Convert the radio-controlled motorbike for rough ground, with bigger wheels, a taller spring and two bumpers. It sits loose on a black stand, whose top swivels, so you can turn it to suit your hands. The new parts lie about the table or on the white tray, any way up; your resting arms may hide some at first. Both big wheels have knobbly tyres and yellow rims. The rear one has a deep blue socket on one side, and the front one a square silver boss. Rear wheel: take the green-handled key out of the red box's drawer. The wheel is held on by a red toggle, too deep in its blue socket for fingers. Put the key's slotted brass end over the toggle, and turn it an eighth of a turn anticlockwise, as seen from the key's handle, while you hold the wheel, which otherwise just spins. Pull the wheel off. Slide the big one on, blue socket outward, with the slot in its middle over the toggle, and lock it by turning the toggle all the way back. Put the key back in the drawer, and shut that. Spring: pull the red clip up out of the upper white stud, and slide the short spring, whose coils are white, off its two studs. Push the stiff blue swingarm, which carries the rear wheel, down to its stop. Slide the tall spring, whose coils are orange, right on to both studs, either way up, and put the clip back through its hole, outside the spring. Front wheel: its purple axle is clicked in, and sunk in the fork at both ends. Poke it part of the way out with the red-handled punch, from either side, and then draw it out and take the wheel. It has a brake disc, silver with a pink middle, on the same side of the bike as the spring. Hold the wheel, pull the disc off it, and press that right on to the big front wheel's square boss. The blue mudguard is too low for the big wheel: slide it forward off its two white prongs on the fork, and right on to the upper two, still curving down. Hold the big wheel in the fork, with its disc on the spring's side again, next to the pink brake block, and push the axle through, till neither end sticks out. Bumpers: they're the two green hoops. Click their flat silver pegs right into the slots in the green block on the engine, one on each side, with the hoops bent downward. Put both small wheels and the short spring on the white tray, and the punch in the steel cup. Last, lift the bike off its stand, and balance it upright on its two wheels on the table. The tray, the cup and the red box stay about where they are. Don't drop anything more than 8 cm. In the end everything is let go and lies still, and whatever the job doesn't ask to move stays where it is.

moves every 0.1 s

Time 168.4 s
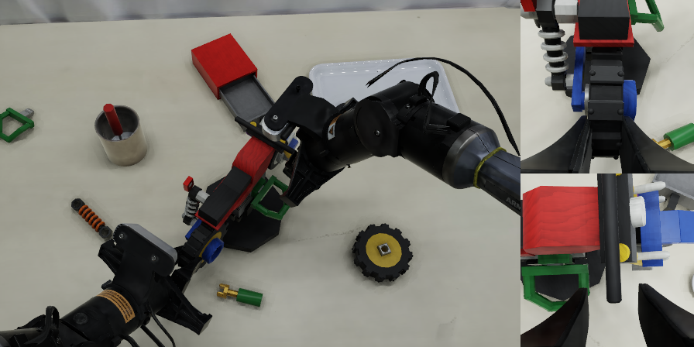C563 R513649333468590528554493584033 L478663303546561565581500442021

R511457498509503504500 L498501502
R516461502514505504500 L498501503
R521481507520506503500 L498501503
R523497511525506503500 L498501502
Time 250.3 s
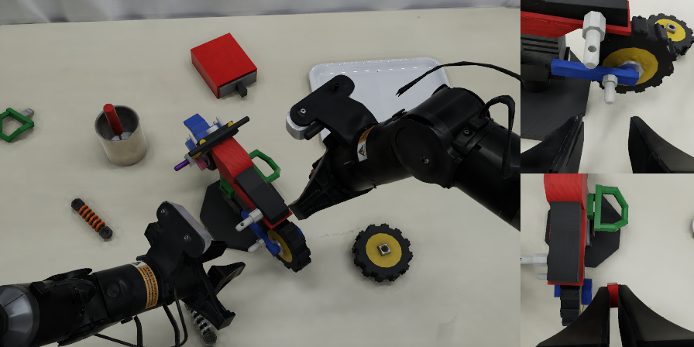C563 R518635320471591530573501569006 L492662303566561544563487423034

L507492504502500497500
L506492504502500497500
L506492503502501497500
L506492503502501497500
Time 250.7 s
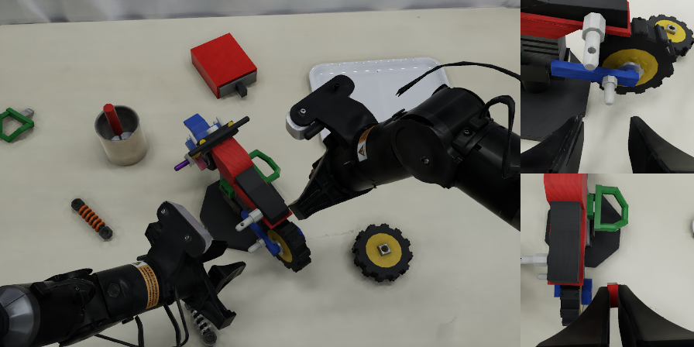C563 R518635320471591530573501569006 L492662303566561544563487424034

L506492503502501497500
L506492503502501497500
L506492503502501497500
L506492503502501497500
L506493503502501497500
L505494503502500497500
L503496502
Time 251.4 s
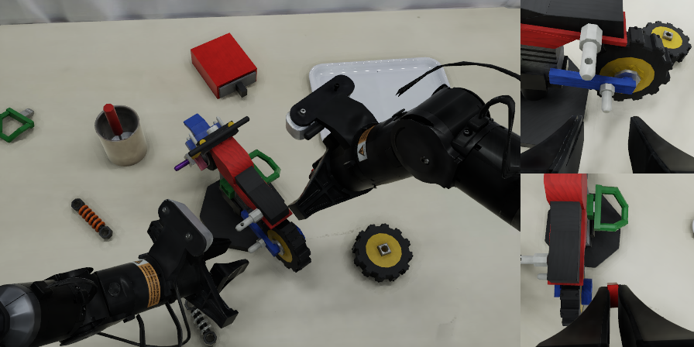C563 R518635320471591530573501569006 L493661304568559544562486423034

L502497501
L502498501
L501499501
L501499501
L501498501
L501498501
L501499501
hold
L501498501
L501498501
L501499501
L506502504
L510505506500501499500
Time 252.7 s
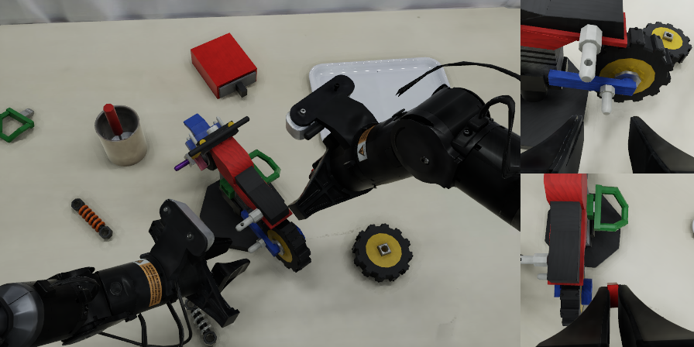C563 R518635320471591530573501569006 L494662304568559544562486423034

L511505507
L511504507
L510503506
L509502505
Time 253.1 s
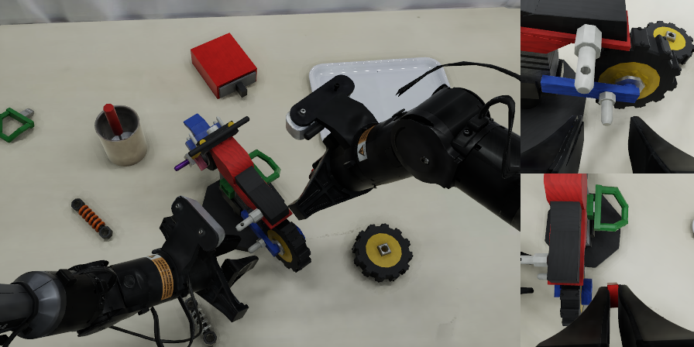C563 R518635320471591530573501569006 L497664306568559544562486422034

L508502505500500498500
L507501504
L507501504
L507501505
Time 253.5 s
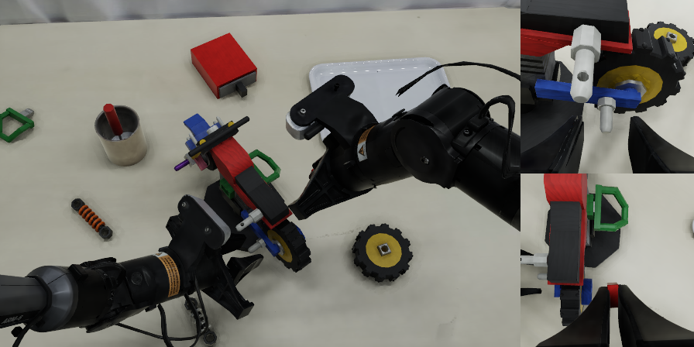C563 R518635320471591530573501569006 L499665307569559543561485422034

L506500504500499499466
L504499503500499499466
L502498501501500499481
L501498502501500500492
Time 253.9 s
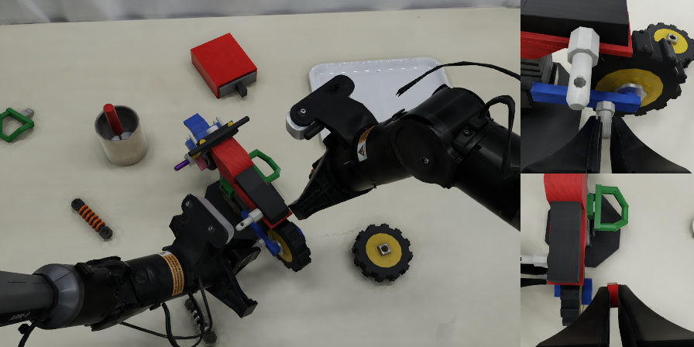C563 R518635320471591530573501569006 L499666307569558543561485423009

L501498502501500500492
L501498502501500500492
L501498502
L501499502
L501498502
L501498502
L501498502
L501498502
L501499502
L501499502
L501499502
L501498502
L501499502
L501499502
L501498501
L501501502505499503492
L501503503511499507492
L500505503515499510492
L499506504517500511492
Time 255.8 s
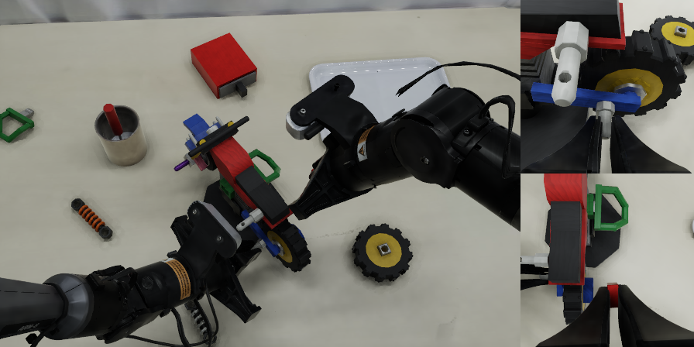C563 R518635320471591530573501569006 L500667308564559549563498422009

L499506504517500511492
L498506504516500511492
L499507504512500508492
L499508503508500505492
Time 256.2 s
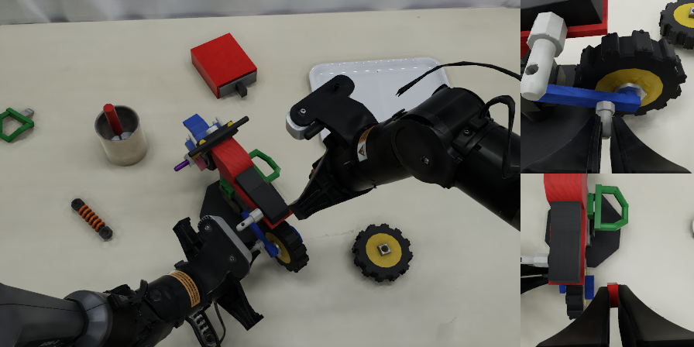C563 R518635320471591530573501569006 L499669308557558558562515423009

L500506502504500502492
L500505502
L500505501
L500505501
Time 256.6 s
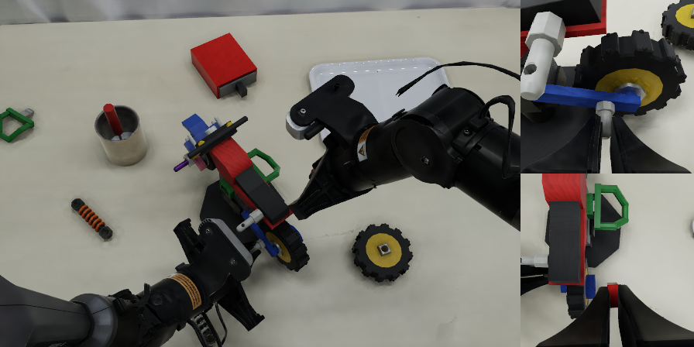C563 R518635320471591530573501569006 L499669308557557559563517424009

L500504501
L500504501
L500505501
L500505501
L500504501
L500504501
L500505501
L500505501
L500504501
L500504501
L500504501501502502522
L500504501501501502522
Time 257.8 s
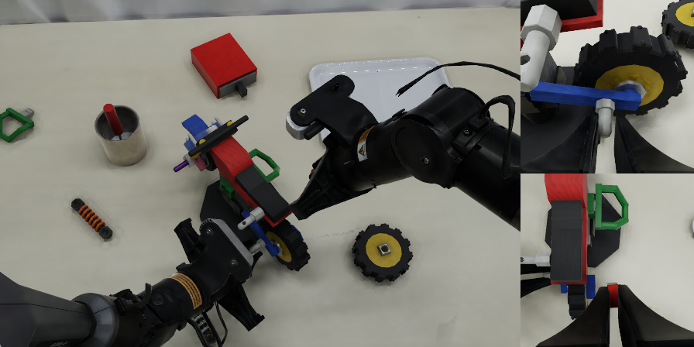C563 R518635320471591530573501569006 L499670308557557559562518424022

L499504501500501502515
hold
hold
hold
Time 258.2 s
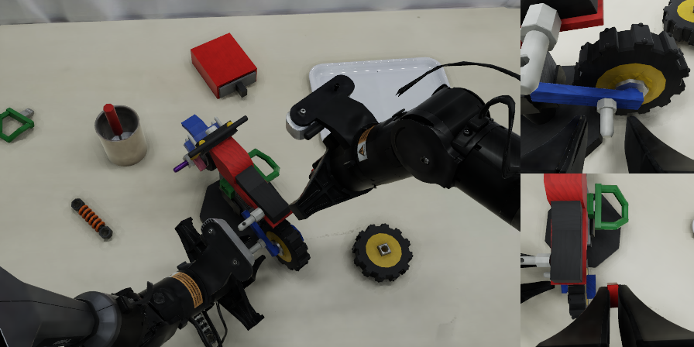C563 R518635320471591530573501569006 L499670309556557559561519423029

L499501499
L492495492
L485488485
L484488483500502502500
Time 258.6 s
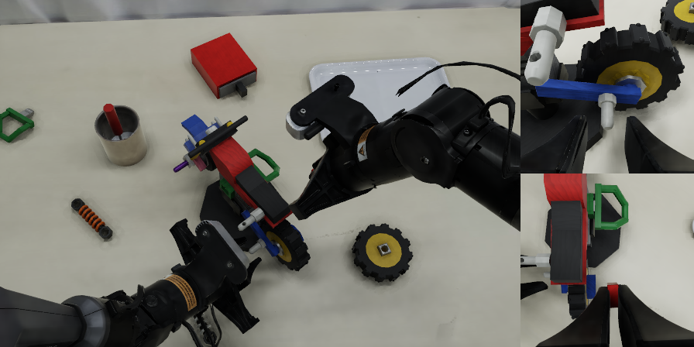C563 R518635320471591530573501569006 L497668307557557559561519423029

L488491483500505504500
L491497485500509509500
L493499484500512512500
L493502486501513513500
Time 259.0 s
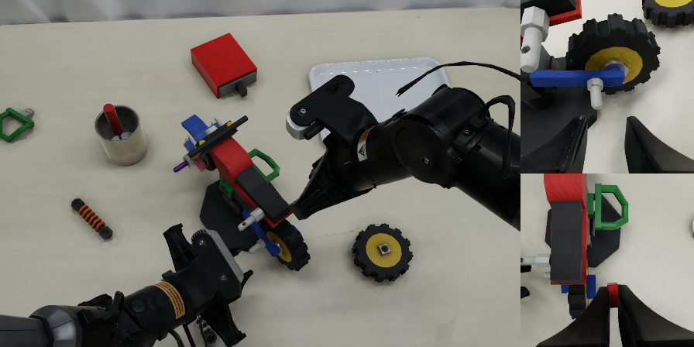C563 R518635320471591530573501569006 L495667302557563553551524417029

L493502490502513513500
L494501493502512512500
L495500494502512511500
L495500496502511511500
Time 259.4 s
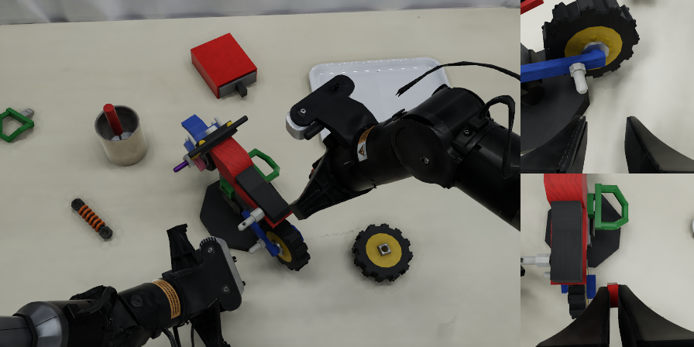C563 R518635320471591530573501569006 L493668299554570546535531412029

L494500497503510510500
L493500499503510510500
L493501499503509510500
L489502500503511513505
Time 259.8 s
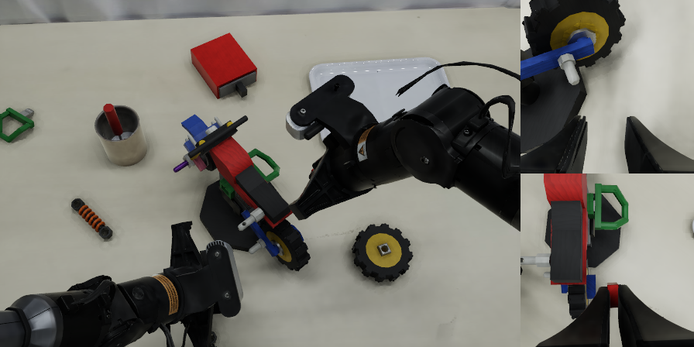C563 R518635320471591530573501569006 L491669299550576542520536409031

L486504501504513516505
L481505503504513519500
L479505504504513520500
L476505506504513521500
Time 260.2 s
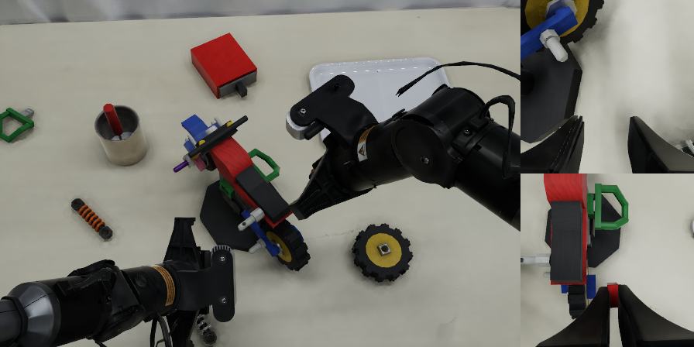C563 R518635320471591530573501569006 L485672300539584537498541409034

L475504508504512521500
L473504510504512521500
L471503511504511522500
L468503512503510522500
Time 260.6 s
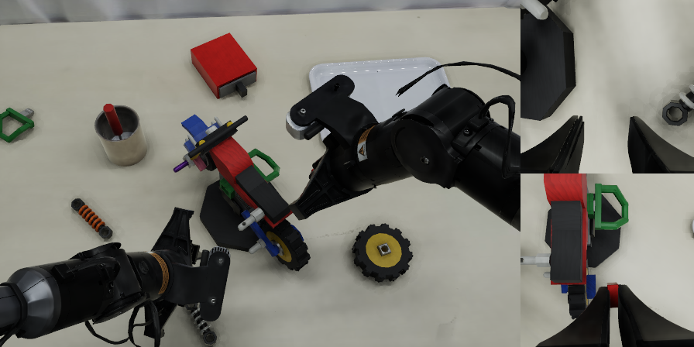C563 R518635320471591530573501569006 L477673303524590536476541412034

L466503513503510523500
L465503514502510524500
L464503514501509525500
L462501515501508525500
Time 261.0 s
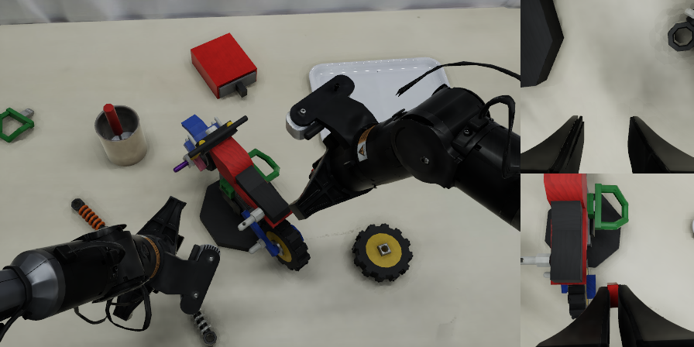C563 R518635320471591530573501569006 L466673308505593536457535417034

L461500515501508525500
L460498516500508526500
L460496517500507526500
L459494517499506526500
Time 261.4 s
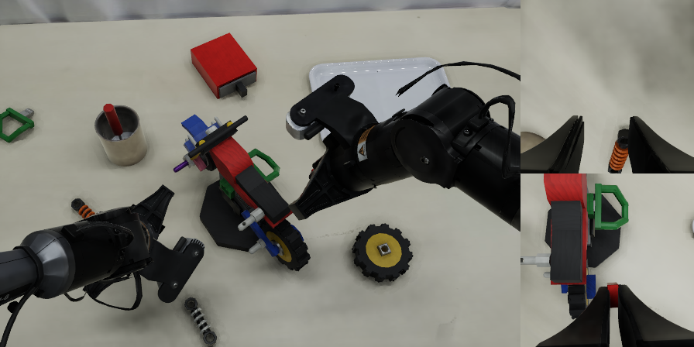C563 R518635320471591530573501569006 L455672313484592537442522422034

L461493516499505525500
L471494510499504518500
L475496509499503516500
L477498509499502514500
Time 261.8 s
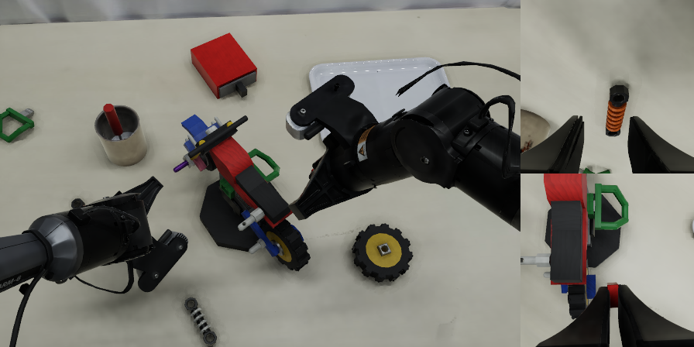C563 R518635320471591530573501569006 L447670318469587537435509425034

L477499510499501513500
L483499506500501510500
L487503504500501506500
L490506503500500504500
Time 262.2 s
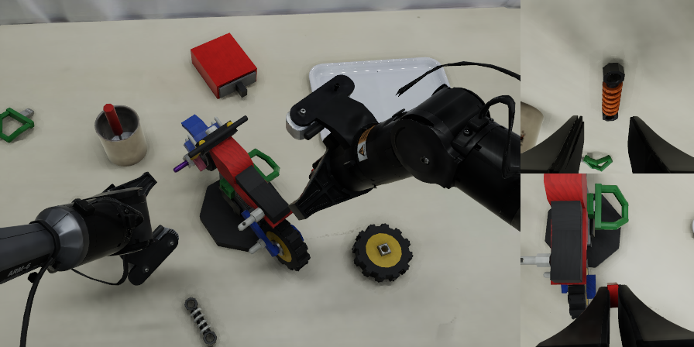C563 R518635320471591530573501569006 L442670320462584538433503426034

L491508502499499503500
L492509502
L493509501
L493509502
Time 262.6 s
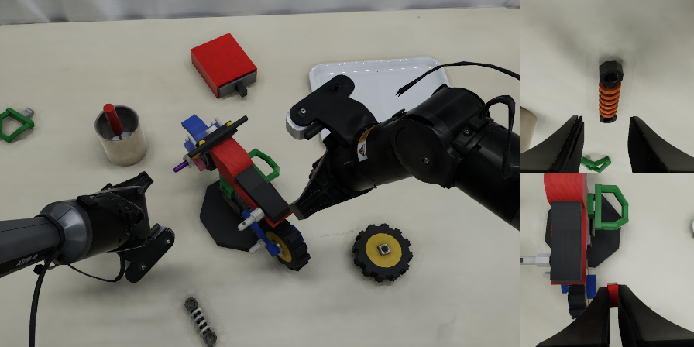C563 R518635320471591530573501569006 L440672322461584537433502426034

L493509501
L494507499
L496505497
L496503497
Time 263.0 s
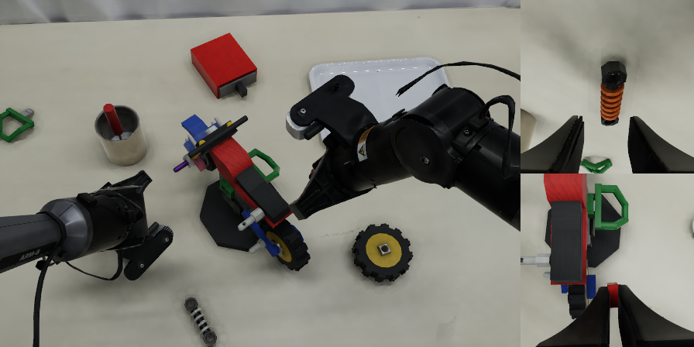C563 R518635320471591530573501569006 L440673322461584538433502426034

L496503496
L496503496
L497503496
L497503496
L496503496
L496503496
L496503496
L497503496
L497503496
L497503497
L497502497
L497502497
L498502498
L498502498
L498502498
L498502498
L498501498
L498501498
L498501498
L498501498
L498501498
L498501499
